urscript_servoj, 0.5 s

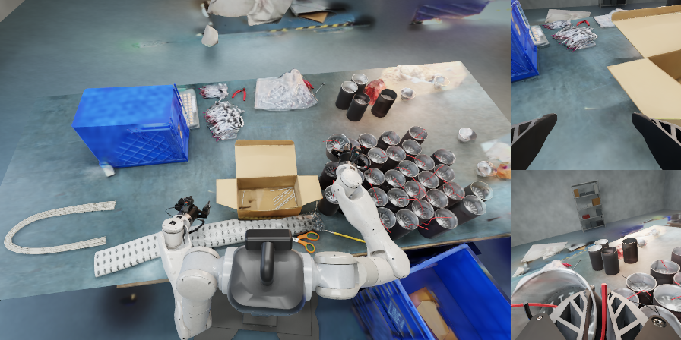R joints -72 -33 79 -119 84 21 -58, 549 -367 350, 93 -28 -24, -34 -92 -20, 10. L joints 116 -80 -123 -135 5 49 -50, 358 296 168, 79 -22 -56, -28 -96 -2, 82. Camera -136 32 1288, 51 1 -86, 1 -100 0
servoj([-1.2646, -0.5789, 1.3827, -2.0716, 1.4584, 0.3597, -1.0092]) # right
rq_move(225) # right
servoj([2.0328, -1.3989, -2.1483, -2.3578, 0.0951, 0.8554, -0.8771]) # left
rq_move(0) # left

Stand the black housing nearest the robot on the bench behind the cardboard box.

servoj([-0.7599, -1.0205, 1.0308, -1.5391, 1.1711, 0.4068, -0.9641]) # right
rq_move(255) # right
